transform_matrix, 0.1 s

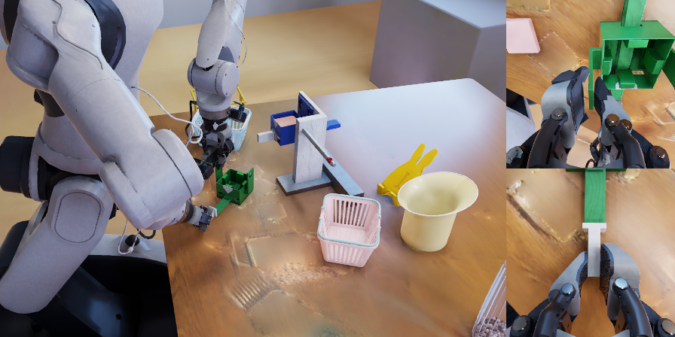R 198 -84 25, 36 60 -71, 86 -50 1, 11. L 230 54 82, 1 0 -100, 86 -51 0, 4. Camera 282 -989 822, 3 81 -59, 100 -3 0
right matrix: 0.349 0.863 0.365 0.198 0.617 -0.505 0.604 -0.084 0.705 0.014 -0.709 0.025; gripper: 0.011
left matrix: 0.510 0.860 0.007 0.230 0.860 -0.510 0.004 0.054 0.007 0.004 -1.000 0.082; gripper: 0.004

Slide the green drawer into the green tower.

right matrix: 0.347 0.863 0.367 0.200 0.616 -0.505 0.604 -0.083 0.707 0.017 -0.707 0.024; gripper: 0.000
left gripper: 0.000
